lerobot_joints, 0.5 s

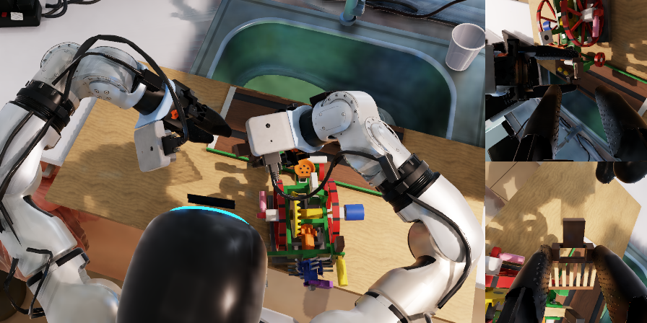R joints -79 -55 51 -3 33 20 67, 295 -6 186, 4 68 -73, 85 37 39, 37. L joints -113 66 -100 26 -25 -72 -49, 281 51 231, 5 -71 -70, 6 71 -71, 32. Camera -90 -50 860, 47 8 -88, 16 -99 0
{"right_j1.pos": -79.1, "right_j2.pos": -55.0, "right_j3.pos": 51.4, "right_j4.pos": -2.9, "right_j5.pos": 32.6, "right_j6.pos": 19.8, "right_j7.pos": 66.8, "right_grip.pos": 48, "left_j1.pos": -113.3, "left_j2.pos": 65.6, "left_j3.pos": -99.6, "left_j4.pos": 26.4, "left_j5.pos": -25.4, "left_j6.pos": -71.9, "left_j7.pos": -49.0, "left_grip.pos": 41}

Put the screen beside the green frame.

{"right_j1.pos": -79.6, "right_j2.pos": -55.2, "right_j3.pos": 50.0, "right_j4.pos": -3.7, "right_j5.pos": 33.5, "right_j6.pos": 19.9, "right_j7.pos": 65.9, "right_grip.pos": 0, "left_j1.pos": -113.3, "left_j2.pos": 65.6, "left_j3.pos": -99.6, "left_j4.pos": 26.4, "left_j5.pos": -25.4, "left_j6.pos": -71.9, "left_j7.pos": -49.0, "left_grip.pos": 41}
